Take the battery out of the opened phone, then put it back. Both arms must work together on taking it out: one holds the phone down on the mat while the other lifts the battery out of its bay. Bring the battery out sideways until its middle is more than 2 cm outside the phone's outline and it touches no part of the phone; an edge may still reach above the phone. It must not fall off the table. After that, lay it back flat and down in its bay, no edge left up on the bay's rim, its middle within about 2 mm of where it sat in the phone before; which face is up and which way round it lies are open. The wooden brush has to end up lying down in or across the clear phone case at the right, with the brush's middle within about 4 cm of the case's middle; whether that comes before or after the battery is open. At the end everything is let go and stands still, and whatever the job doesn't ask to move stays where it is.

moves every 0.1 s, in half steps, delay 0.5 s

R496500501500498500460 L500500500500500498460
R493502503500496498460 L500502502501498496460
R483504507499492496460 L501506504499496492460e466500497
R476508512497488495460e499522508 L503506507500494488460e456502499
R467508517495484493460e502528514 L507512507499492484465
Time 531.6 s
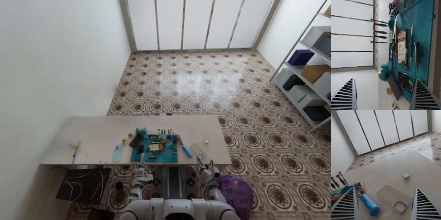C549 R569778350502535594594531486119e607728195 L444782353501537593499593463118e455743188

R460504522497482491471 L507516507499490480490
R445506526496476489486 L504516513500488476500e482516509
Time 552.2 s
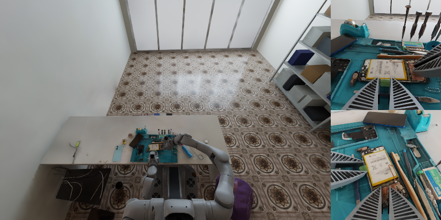C549 R476817394444580521533499594012e582742325 L458819387494558581600501507025e436780239

R503506496
R503506496
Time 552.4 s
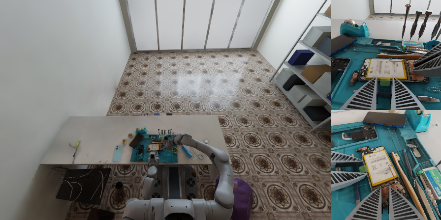C549 R476817394444580521533499594012e582742325 L458819387494558581600501507029e436780239

R503506494
R499500496 L500496498
R494496499 L501494494
R498492502502496498500 L502486486504500501500
R503488505504494499500 L501482478
R512480516510488500500 L498478473504500501500
R516472525516482499500 L496476473506500501500
R525474536521478497500 L498476471
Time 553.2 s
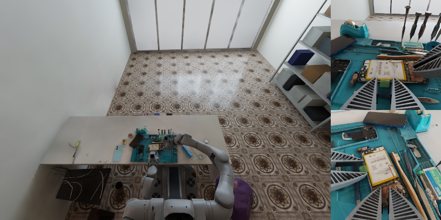C549 R475817394444580521533499594012e582742325 L458818387494557582600501507029e436780239

R528478541523474497500 L501476470504498501500
R530484543522476499500 L498478471504498501500
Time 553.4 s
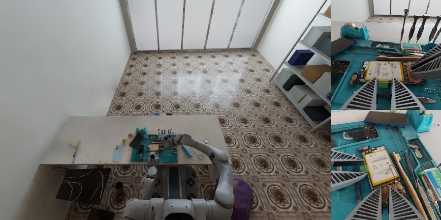C549 R475817394445581520531498595012e582741325 L459816386494556582600500507029e436780238

R532488543522478499500 L498478473504500501500
R529492537514484498500 L497484479
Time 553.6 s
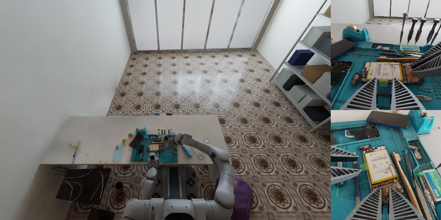C549 R477816395444581520526494596012e584740325 L459813383494555583600500507029e435779235

R523492532508492499500 L498490486502500502500
R512492524 L497496491
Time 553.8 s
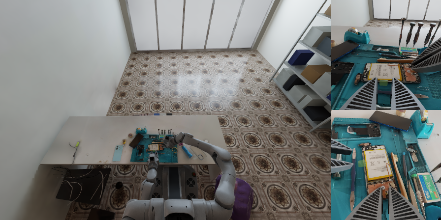C549 R480815398443580521517486598012e587738325 L459810381494553584600500507029e435778231

R508496513 L496498497
R503498509 L496500499
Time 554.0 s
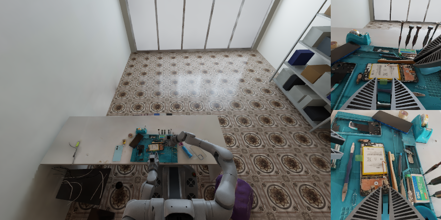C549 R483814401442578522508479597012e589736325 L460808378494552585600499507029e434777228

R499502506 L496500499
R497508504 L496500499
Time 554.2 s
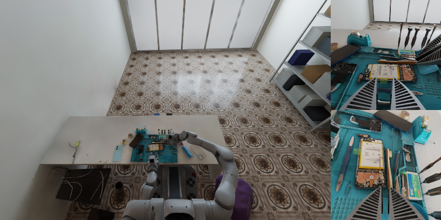C549 R486814404442578522503475597012e590735325 L460806377494551586600500507029e434776226

R495512503 L496500499
R495510503
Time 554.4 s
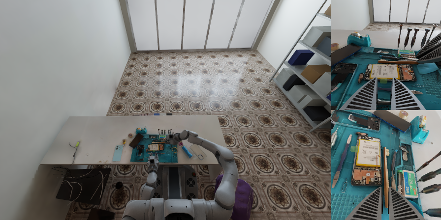C549 R487814406441578523502474596012e591735325 L460806376494551586600500507029e433775226

R495506503
R495506503
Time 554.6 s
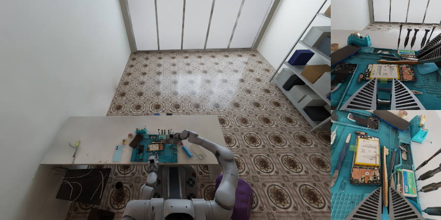C549 R487814407441578523503473596012e590735325 L460806376494551586600500507029e433775226

R493508503
R493508505
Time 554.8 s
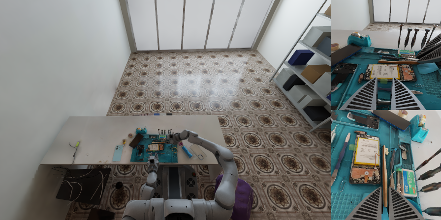C549 R487815407441578523502473596012e590736325 L459806376494551586600500507029e433775226

R495506505
R495508503
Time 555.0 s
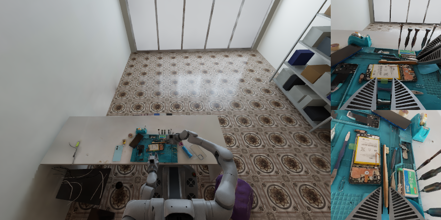C549 R487816407441578523502474596012e589736325 L459806376494551586600500507029e433775226

R495504503
hold
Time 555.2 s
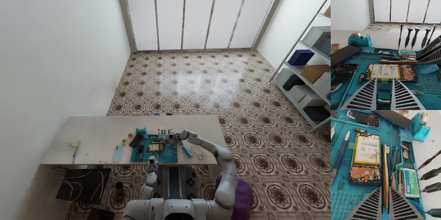C549 R487817407441578523502474596012e589737325 L459806376494551586600500507029e433775226

hold
hold
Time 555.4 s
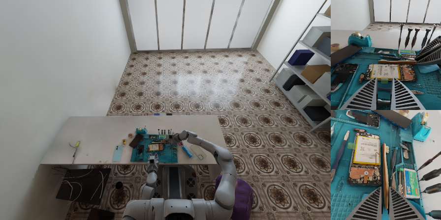C549 R486818407441578523502474596012e588737325 L459806376494551586600500507029e433775226

R500500502500500500495
R500500502500500500495
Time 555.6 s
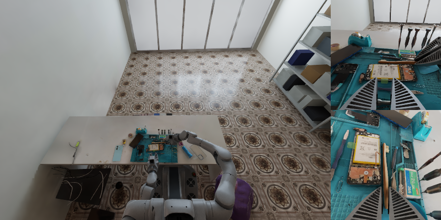C549 R486818407441578523502473596012e588737325 L459806376494551586600500507029e433775226

R500500502500500500495
R500500502502500500495
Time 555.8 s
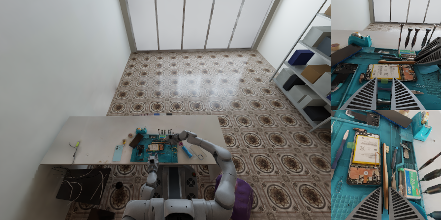C549 R486818407441578523502473596012e588737325 L459806376494551586600500507029e433775226

R500500500500500500495
R500500500500500500495
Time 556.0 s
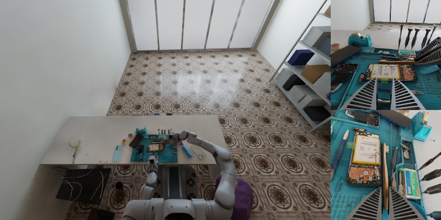C549 R486818407441578523502473596011e588737325 L459806376494551586600500507029e433775226

R500500500500500500506
hold
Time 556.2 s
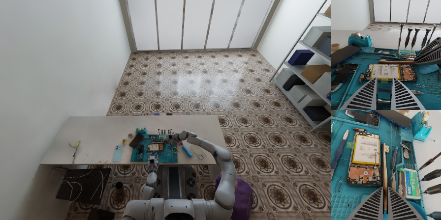C549 R486819408441578523502473596006e588737325 L459806376494551586600500507029e433775226

hold
hold
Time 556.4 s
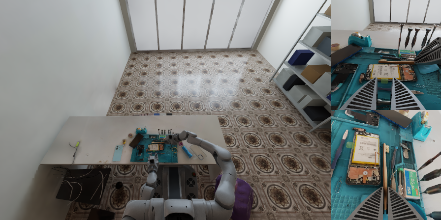C549 R486819408441578523502473596006e588738325 L459806376494551586600500507029e433775226

hold
R500490500
R500480500
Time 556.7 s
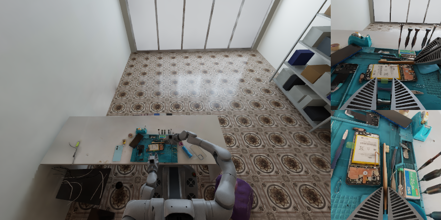C549 R485819408441578523502473596006e588738325 L459806376494551586600500507029e433775226

R506458501
R512442502
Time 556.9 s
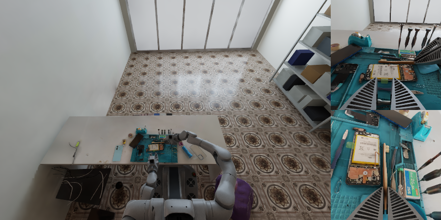C549 R485819408441578523502473596006e588737325 L459806376494551586600500507029e433775226

R521444507
R529456507
R519474505
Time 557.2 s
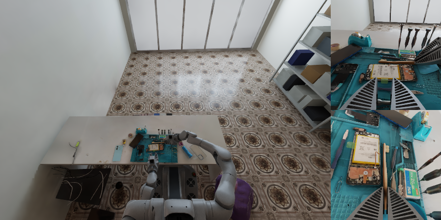C549 R486818408442578523502473596006e588737325 L459806376494551586600500507029e433775226

R505486505
R497492504
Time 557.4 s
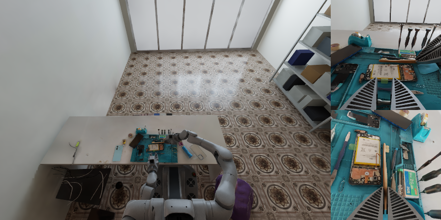C549 R487815407442578522502474596006e589735325 L459806376494551586600500507029e433775226

R495492503
R496494501
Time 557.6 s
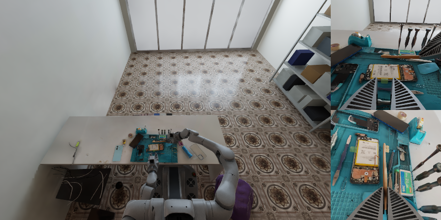C549 R489810407442578523502473596006e592733325 L459806376494551586600500507029e433775226

R498496502
hold
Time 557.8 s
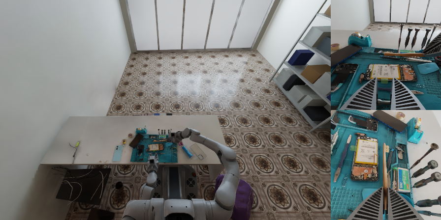C549 R491809408442578523502473596006e593732325 L459806376494551586600500507029e433775226

hold
hold
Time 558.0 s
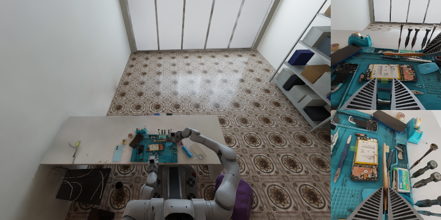C549 R491808408442578523502473596006e593732325 L459806376494551586600500507029e433775226

hold
R509496497
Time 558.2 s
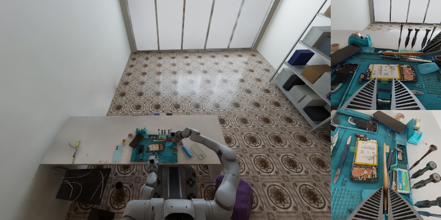C549 R491808408441578523502473596006e593732325 L459806376494551586600500507029e433775226

R515492494500504500500
R533484485500510500500
R549478481500516500500
R562476479500518498500
R566476476500518498500
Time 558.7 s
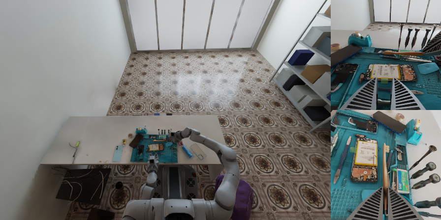C549 R491807408441578523502473596006e594732325 L459806376494551586600500507029e433775226

R562476477500518498500
R566482476500518498500
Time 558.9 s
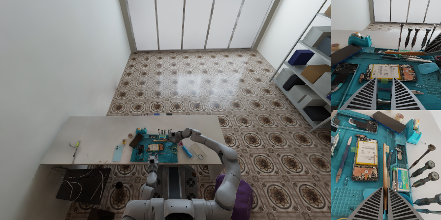C549 R492806407442578524504473596006e596731324 L459806376494551586600500507029e433775226

R569486472498518498500
R571490471498520498500
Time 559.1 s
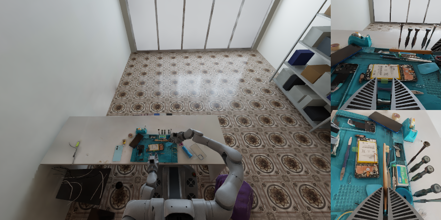C549 R497804404443578527510474596006e601730321 L459806376494551586600500507029e433775226

R571494471500520498500e542506450
R574502469500518498500e541508446
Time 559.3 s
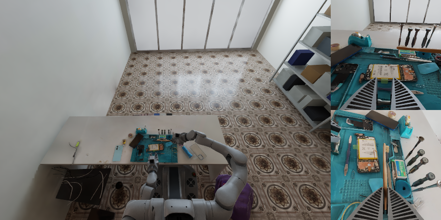C549 R503801402445578531516473595006e606729318 L459806376494551586600500507029e433775226

R575514463496518497500
R574510465496520497500
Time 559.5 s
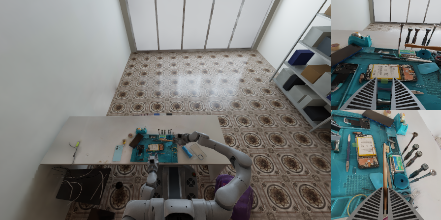C549 R509798400447578534522473594006e611728314 L459806376494551586600500507029e433775226

R574508469498520498500
R574508469500518498500
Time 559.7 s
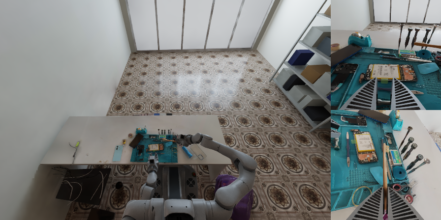C549 R516796398450578538528473592006e615727310 L459806376494551586600500507029e433775226

R574506469500518498500
R574506469498520498500
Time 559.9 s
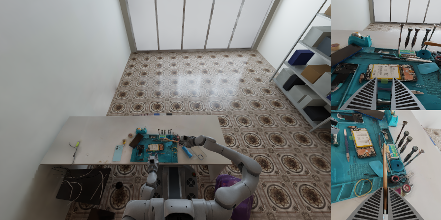C549 R522795394453578541534473590006e619727304 L459806376494551586600500507029e433775226

R572504469498520498500
R574504469500520498500
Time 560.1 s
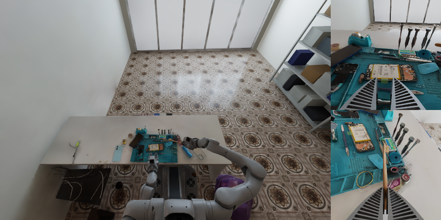C549 R529796391456579543540474588006e623726299 L459806376494551586600500507029e433775226

R574504469500518498500
R571504471500518498500
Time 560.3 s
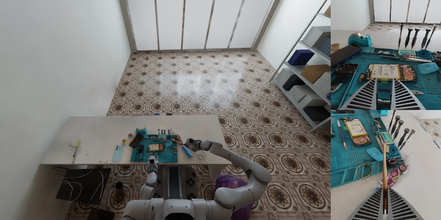C549 R536796388459579546545474585006e626725293 L459806376494551586600500507029e433775226

R572524456496518499500
R581546432492522501500e496562406
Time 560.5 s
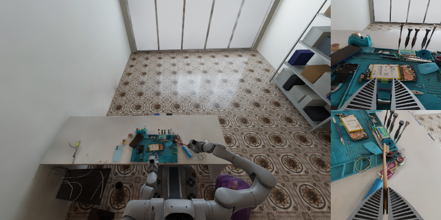C549 R543796385463579548551474582006e629723287 L459806376494551586600500507029e433775226

R598550418488526500500e490584393
R615554411488524500500e485596374
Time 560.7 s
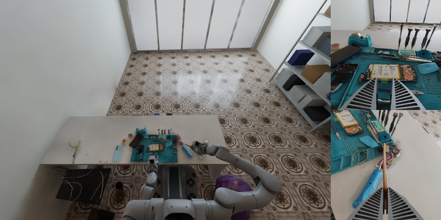C549 R550795383467579551557473578006e631721282 L459806376494551586600500507029e433775226

R608552418488522500500e485584386
R627558414488524500500e486576368
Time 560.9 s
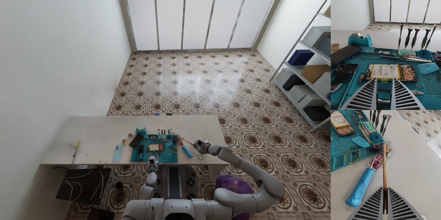C549 R555791385470577556559470575006e632721279 L459806376494551586600500507029e433775226

R615558423488520500500e489556387
R611564424486516500500e489542389
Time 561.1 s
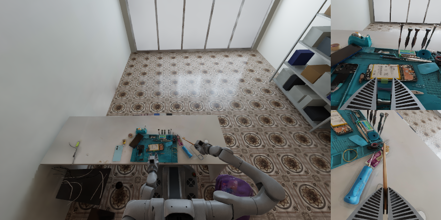C549 R557791384471577557561470573006e632724276 L459806376494551586600500507029e433775226

R577590433486510500500e489530411
R534598453490504500500
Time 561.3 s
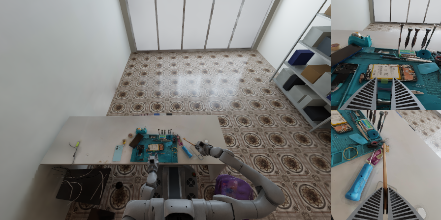C549 R559791382471577557562469572006e631729273 L459806376494551586600500507029e433775226

R514570478
R508544487
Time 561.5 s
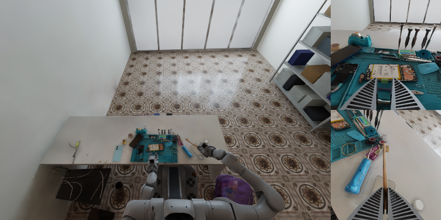C549 R566792380473577559565469570006e630734265 L459806376494551586600500507029e433775226

R503536492
R501534496
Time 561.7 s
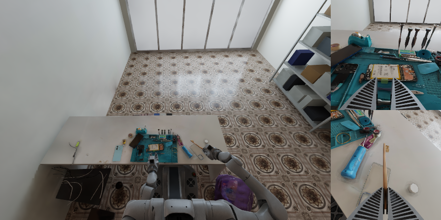C549 R576797374477578558568471567006e629738256 L459806376494551586600500507029e433775226

R502530500e491520493
R502524500e489522492
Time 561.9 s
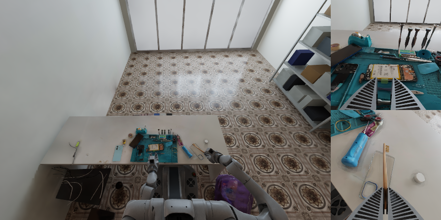C549 R579805371477580556569472567006e628739251 L459806376494551586600500507029e433775226

R501514504
R502512502
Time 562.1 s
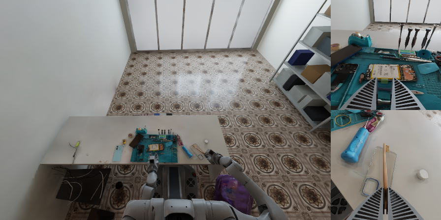C549 R580809370477580556569473567006e628740249 L459806376494551586600500507029e433775226

R502508502
R502508502
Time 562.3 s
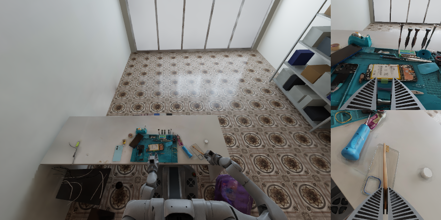C549 R580812369477580555569473568006e627741249 L459806376494551586600500507029e433775226

R502510502
R502512502e493514495
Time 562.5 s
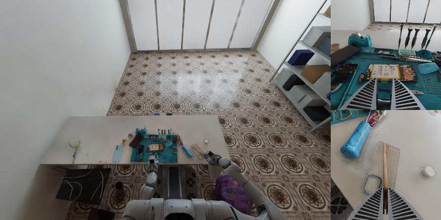C549 R580814369477580555569473567006e627743248 L459806376494551586600500507029e433775226

R504512503e491516495
R500506500
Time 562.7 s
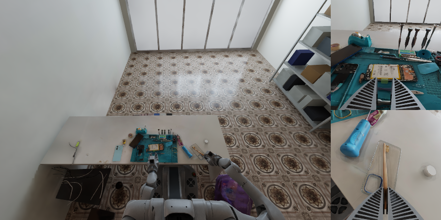C549 R580815369477580555569474568006e626743248 L459806376494551586600500507029e433775226

hold
hold
